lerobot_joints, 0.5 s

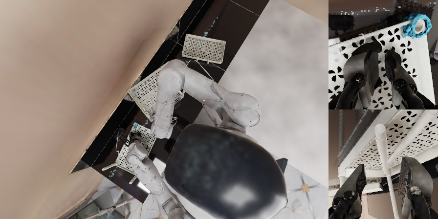R joints 13 -83 -55 -107 -16 12 70, 303 -188 70, 21 -46 -86, 97 16 15, 40. L joints 77 -88 -61 -94 68 15 -65, 398 9 56, 37 -38 -85, -24 -92 31, 4. Camera 210 -18 1196, 8 -16 -98, -91 -42 0
{"right_j1.pos": 13.3, "right_j2.pos": -83.1, "right_j3.pos": -54.5, "right_j4.pos": -107.2, "right_j5.pos": -15.7, "right_j6.pos": 11.6, "right_j7.pos": 69.9, "right_grip.pos": 33, "left_j1.pos": 77.0, "left_j2.pos": -88.3, "left_j3.pos": -61.1, "left_j4.pos": -94.0, "left_j5.pos": 67.6, "left_j6.pos": 14.5, "left_j7.pos": -64.6, "left_grip.pos": 3}

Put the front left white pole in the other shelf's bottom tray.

{"right_j1.pos": 15.2, "right_j2.pos": -84.2, "right_j3.pos": -54.9, "right_j4.pos": -108.1, "right_j5.pos": -14.2, "right_j6.pos": 11.5, "right_j7.pos": 69.2, "right_grip.pos": 35, "left_j1.pos": 77.3, "left_j2.pos": -86.7, "left_j3.pos": -59.8, "left_j4.pos": -95.6, "left_j5.pos": 69.3, "left_j6.pos": 13.0, "left_j7.pos": -64.7, "left_grip.pos": 3}
